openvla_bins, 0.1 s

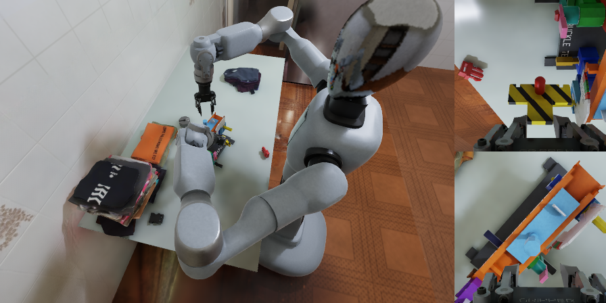R -98 -176 992, -2 63 78, 97 -16 16, 46. L -21 -64 971, 32 -9 94, -88 -40 26, 30. Camera 1041, 0 -57 -82

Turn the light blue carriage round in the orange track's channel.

128 128 128 130 128 125 114 129 130 128 128 128 128 0
